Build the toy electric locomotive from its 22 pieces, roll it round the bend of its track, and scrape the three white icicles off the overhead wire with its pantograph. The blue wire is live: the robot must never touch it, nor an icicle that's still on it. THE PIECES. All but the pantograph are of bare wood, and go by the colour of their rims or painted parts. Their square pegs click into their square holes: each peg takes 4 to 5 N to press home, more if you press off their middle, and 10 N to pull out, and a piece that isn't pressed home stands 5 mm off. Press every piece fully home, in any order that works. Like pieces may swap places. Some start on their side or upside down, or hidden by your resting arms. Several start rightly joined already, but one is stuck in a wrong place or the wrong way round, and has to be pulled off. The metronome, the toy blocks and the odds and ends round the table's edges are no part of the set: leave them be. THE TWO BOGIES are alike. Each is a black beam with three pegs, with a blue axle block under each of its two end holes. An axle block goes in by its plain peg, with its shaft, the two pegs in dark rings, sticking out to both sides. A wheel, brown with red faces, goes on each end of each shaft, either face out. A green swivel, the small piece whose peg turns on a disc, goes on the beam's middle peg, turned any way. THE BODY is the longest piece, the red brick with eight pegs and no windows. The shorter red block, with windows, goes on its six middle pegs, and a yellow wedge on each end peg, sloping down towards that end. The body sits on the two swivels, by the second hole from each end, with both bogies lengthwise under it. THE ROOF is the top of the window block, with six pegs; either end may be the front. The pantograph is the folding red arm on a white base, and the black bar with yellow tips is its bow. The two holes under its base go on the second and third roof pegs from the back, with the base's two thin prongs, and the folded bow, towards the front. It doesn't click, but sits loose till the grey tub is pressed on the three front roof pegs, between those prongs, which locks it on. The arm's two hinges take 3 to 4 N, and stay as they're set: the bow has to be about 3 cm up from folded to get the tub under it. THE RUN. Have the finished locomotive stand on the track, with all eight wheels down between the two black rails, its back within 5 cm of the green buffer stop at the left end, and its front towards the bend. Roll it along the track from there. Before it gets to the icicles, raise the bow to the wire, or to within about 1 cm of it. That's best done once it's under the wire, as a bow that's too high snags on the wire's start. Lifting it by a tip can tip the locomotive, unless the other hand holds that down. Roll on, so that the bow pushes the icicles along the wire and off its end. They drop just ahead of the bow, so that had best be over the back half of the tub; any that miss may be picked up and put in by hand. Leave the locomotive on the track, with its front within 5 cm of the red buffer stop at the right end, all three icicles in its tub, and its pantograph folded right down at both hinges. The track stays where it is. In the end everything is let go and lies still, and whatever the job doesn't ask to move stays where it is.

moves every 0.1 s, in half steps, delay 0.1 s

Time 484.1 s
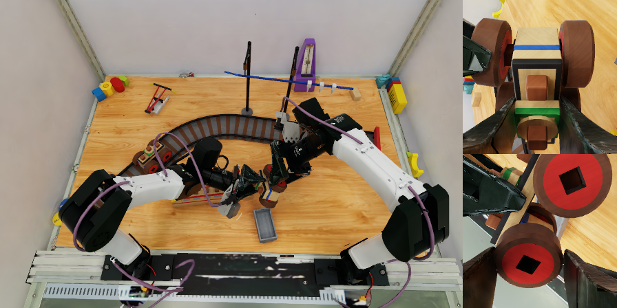C560 R525700346448585495579550535051 L517708341592529473462583460031

R497490501 L506490496
R497490501 L506490496
R497490501 L506490496
R497490501 L506490496
R496492503 L506490496
R496492503 L506492496
R498494504 L505494498
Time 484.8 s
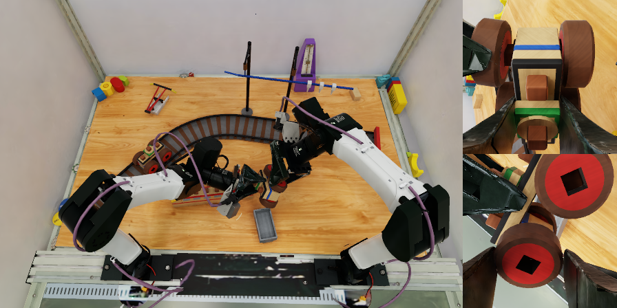C560 R525699346449586495579549536051 L517707341592528472462584460031

R496496505 L504494497
R496496505 L504494497
R496496505 L504496497
R496496505 L504496497
R496496505 L504496497
R496498503498498499490 L504496497
R496498503495494497490 L504496497
